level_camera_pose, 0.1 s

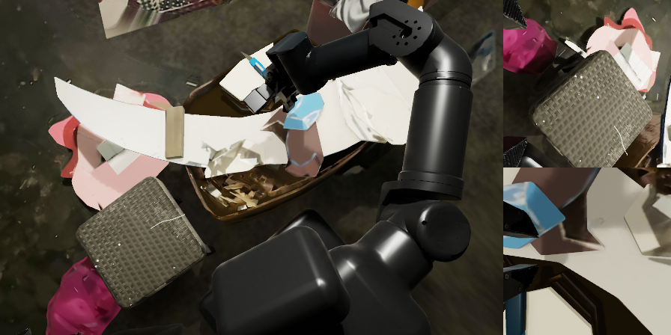R 94 1052 435, 4 100 1, -66 2 75, 6. L -465 939 -190, 3 87 50, 100 1 -7, 82. Camera 1142, 0 98 22, 100 0 0
R523763359504600501434502575006 L384735202503587550600501493082

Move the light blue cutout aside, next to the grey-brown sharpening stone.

R532762361499600496432503574048
